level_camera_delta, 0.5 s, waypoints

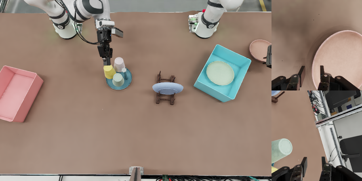R -172 779 446, 7 43 -90, -26 -86 -44, 32. L 883 990 577, 4 94 34, 11 -34 93, 31. Camera 1032, -1 94 34, 100 2 0

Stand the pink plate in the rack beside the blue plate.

R500500500500500500499 L505517507500501499499
